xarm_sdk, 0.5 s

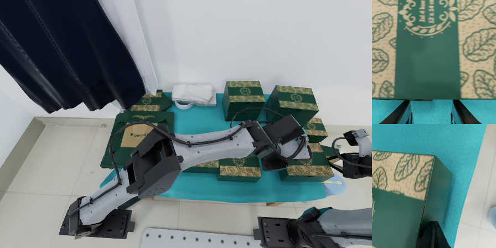R 207 -438 77, 45 38 -81, 23 -92 -31, 0. L 208 -282 67, 7 -61 -79, -100 -1 -7, 35. Camera -22 6 623, 55 5 -83, 5 -100 -3
right.set_servo_cartesian([206.8, -438.5, 76.9, -159.0, -30.2, 3.3])
right.set_gripper_position(0)
left.set_servo_cartesian([208.1, -281.7, 66.7, -174.8, -37.5, -92.4])
left.set_gripper_position(301)

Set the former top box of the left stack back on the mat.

right.set_servo_cartesian([227.0, -421.6, 60.5, -156.0, -30.2, -0.2])
left.set_servo_cartesian([229.0, -274.5, 64.3, -174.6, -38.4, -93.9])
left.set_gripper_position(308)
